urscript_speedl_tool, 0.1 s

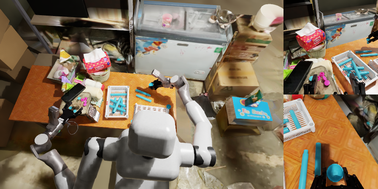R 91 1163 688, -64 70 32, 44 0 90, 35. L -385 953 412, 42 27 87, 90 3 -44, 70. Camera 1257, 1 89 46, 100 -1 0

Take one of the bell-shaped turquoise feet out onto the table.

speedl(in_tool([-0.087, 0.024, 0.080, -0.02, 0.01, -0.01]), a=5) # right
rq_move(175) # right
speedl(in_tool([0.000, 0.000, 0.000, 0.00, 0.00, 0.00]), a=5) # left
rq_move(0) # left
